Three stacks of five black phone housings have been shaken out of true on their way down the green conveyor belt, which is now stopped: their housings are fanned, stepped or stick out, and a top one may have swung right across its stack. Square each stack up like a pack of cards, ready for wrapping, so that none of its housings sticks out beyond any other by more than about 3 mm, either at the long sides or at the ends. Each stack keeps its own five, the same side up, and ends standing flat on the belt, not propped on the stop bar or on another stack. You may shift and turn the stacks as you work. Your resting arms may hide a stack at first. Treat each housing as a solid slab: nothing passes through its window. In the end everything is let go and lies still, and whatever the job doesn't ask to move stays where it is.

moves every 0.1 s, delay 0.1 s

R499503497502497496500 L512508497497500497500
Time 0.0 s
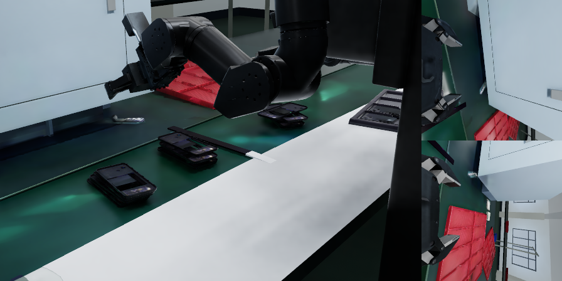C520 R522585645419526553554499584106e632550565 L449588563448557563577500564107e533553469

R497505494505494492500 L525517493493500495500
R496505493506492491500e516495526 L532520493492500494500
R495504492506492491500e516493529 L533520494493500494500e501498489
R496505493507492490500 L533519493493501494500e498498488
R495504492506492491500 L531520490491502494500
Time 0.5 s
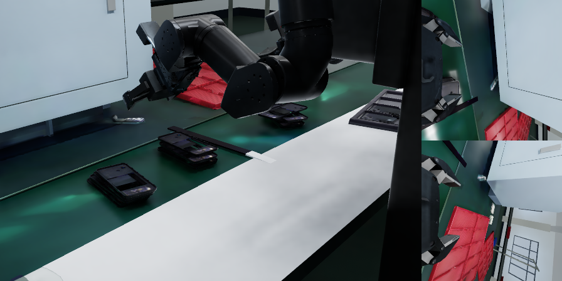C520 R521588641418534546543483589106e636549573 L463597559454570555576500564107e536553468

R495504493506492491500 L532520493492501494500
R495504493506492491500 L532519494493500494500
R495504493506492491500 L533520493492500493500e503499497
R495504493506492492500 L532519493492500493500e500499497
R495503493505493493500 L525518492493501495500
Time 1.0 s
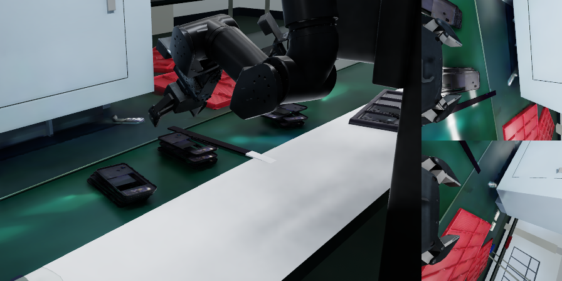C520 R519591638419542540528469591106e638547579 L478606556462581545576500564107e538552467

R496503494504494493500 L522515495495501496500
R497501496504495495500 L520513495495500496500
R497500498503497497500 L514509496496500497500
R498502497502497496500 L511507498497500497500e491500497
R497502496502496496500 L511507497496500497500e488500497
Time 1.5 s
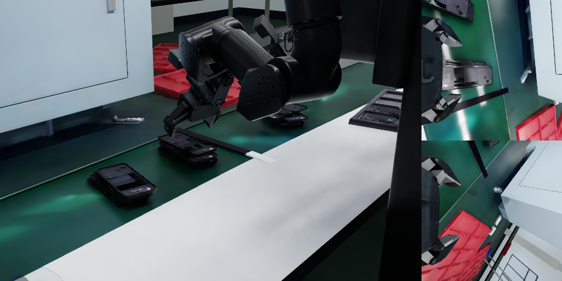C520 R518593636420548536517461590106e638546584 L487612554468586539577500564107e540553468

R497501497503496496500 L505506496496500498500
R498501497503497496500 L506505499497500498500
R498501497502497497500 L506505499497500498500
R498501497502497497500 L506504499497500498500e491500499
R498501498502498497500 L506504499498500498500e488500498
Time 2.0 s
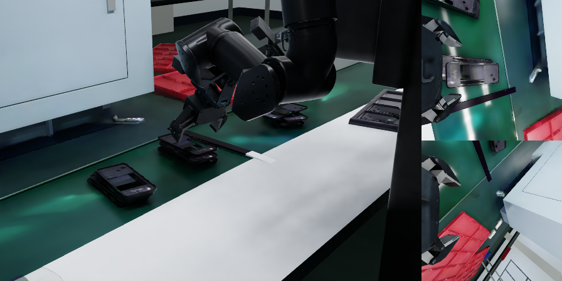C520 R518594634421552534510456590106e638546587 L491615552472590533577501564107e538553468

R498500498502498498500 L502504498498501499500
R498500499 L502502500
hold
hold
hold
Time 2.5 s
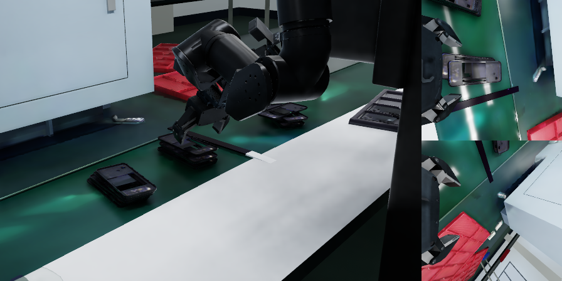C520 R517594634422553533507454589106e637545588 L492616552473591531577501564107e534553470

R499501499501498498482 L492508510497500498500
R497502498502497497482 L484515519495499497500
R496501499502497497487 L478515526496499497500
R496503497502496496479 L484523517495500496500e468499524
R496503497503496495482 L490531510495500496500e468497516
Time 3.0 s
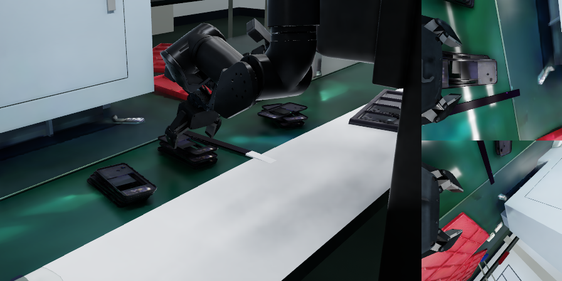C520 R516595633423556531501452588084e636545590 L488623560479594525577500564107e528554479

R495503497504496495469 L493521500496500499487
R494503497504495496479 L499505499499500500487
R495504497503495495469 L501497499500500500477
R496504498503495495479 L501495498500500500484e489498492
R494502497503495495469 L501496498500500500474e486497490
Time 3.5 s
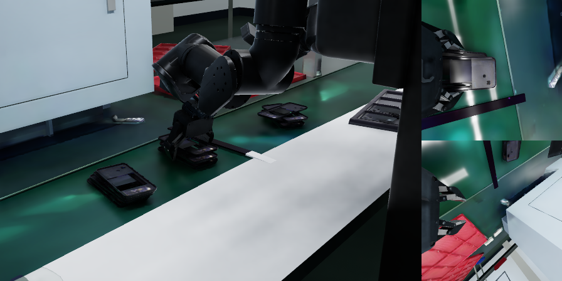C520 R514597631425560529490447584038e633545594 L487627560481596522577500564084e521553481

R495503497504496495479 L498498496499500501481
R494503497504496495482 L496499497500508500485
R495504497503495495492 L494500497500515500489e463490488
R495503498503495495500 L490499496499518501489e455485489
R496503498504495495500 L489500498499519502489
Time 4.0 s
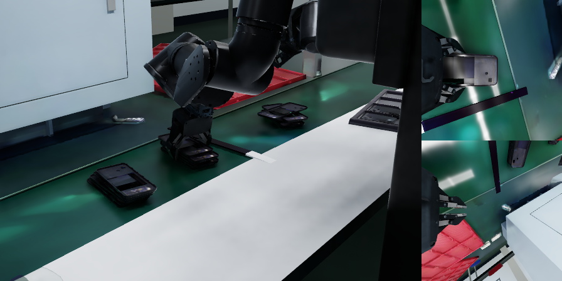C520 R512599630429565527479444580013e630544598 L486627558486596525587500550074e509549476

R495503497504495495500 L489499500500519502490
R495503498503496495500 L488499500500519501490
R495503498503496496500 L487499500500519501490
R495503498504495496500 L487499501500518502490
R495504497504495495500 L487499501500518502490
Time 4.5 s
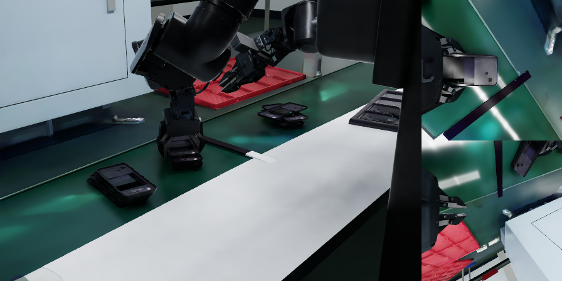C520 R509601628432569525468441574013e626543601 L481627558495596529598500518074e492541475

R495503498503496495500 L487499502500519501490
R495503497503496495500 L485499502500519502490
R494503497504495495500 L486499502500518502490
R494503496503495495500 L487500502500518501490
R494502497503496495500 L486500502500518501490
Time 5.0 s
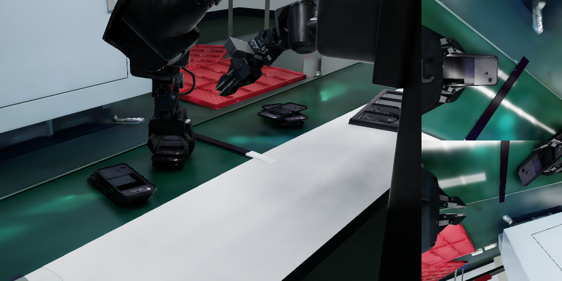C520 R507603627436573524456440567013e622543604 L476627559505595530599500485074e480532477

R494502498504496496500 L485500502499519502490
R494503497503495496500 L485499502499518501490
R495503497503495495500 L486499502500516501490
R494502497504496495500 L487500501500514501490
R494502497504496495500 L494505502492507504521
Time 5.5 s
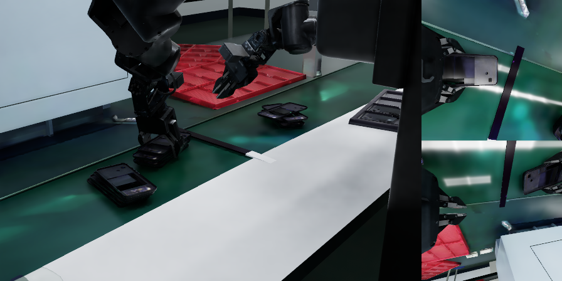C520 R505604625441577524447440560013e617542607 L470627560513595527589500455074e475526484

R494503496503495495500 L497510503485501509521
R495502498503496496500 L510507519486501509519
R495502498502497497500 L517503530488501507508
R496502497502497497500 L518501534489501506500
R495502498503496496500 L511498524494501503492
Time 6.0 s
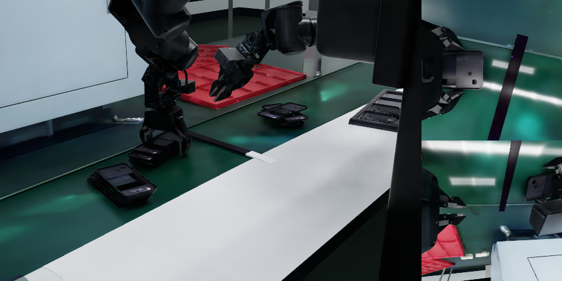C520 R503606624445580524439442553013e613541608 L474630568500600502589501454096e479527502

R494502497503495496500 L505494514499501501491
R494502497503495496500 L499495503499499501484
R495503497504496495500 L501495502500500500489
R494503496504496495500 L502496502500500499480
R494503496503495496500 L500497500500500500484
